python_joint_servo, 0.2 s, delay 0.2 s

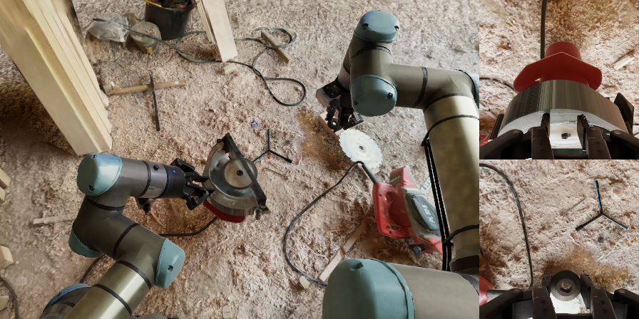R joints 84 -79 84 -96 -91 55, 579 -198 281, 0 -1 -100, 86 51 0, 37. L joints 65 -115 137 -145 -112 30, 380 141 247, 31 -53 -79, 87 50 0, 34. Camera 77 37 976, 47 3 -88, 6 -100 0
right.servo_j([1.473, -1.382, 1.474, -1.668, -1.584, 0.955])
right.gripper.move(0.037)
left.servo_j([1.140, -2.001, 2.391, -2.531, -1.947, 0.521])
left.gripper.move(0.034)

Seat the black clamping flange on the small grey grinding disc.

right.gripper.move(0.000)
left.servo_j([1.139, -1.995, 2.401, -2.546, -1.947, 0.521])
